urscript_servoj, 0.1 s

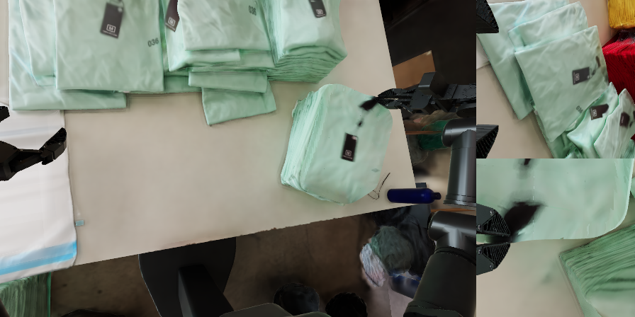R joints -76 -58 56 -47 5 1 77, 597 -550 219, 37 14 -92, 90 -30 32, 9. L joints 5 37 30 -116 14 56 -49, 479 445 149, 76 -32 -56, -37 -93 2, 105. Camera 299 201 758, 14 -34 -93, -5 -94 34
servoj([-1.3255, -1.0135, 0.9820, -0.8271, 0.0871, 0.0134, 1.3369]) # right
rq_move(232) # right
servoj([0.0908, 0.6390, 0.5315, -2.0212, 0.2479, 0.9822, -0.8583]) # left
rq_move(0) # left

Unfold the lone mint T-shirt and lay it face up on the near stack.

servoj([-1.3380, -0.9861, 0.9908, -0.7894, 0.1013, -0.0237, 1.3348]) # right
rq_move(255) # right
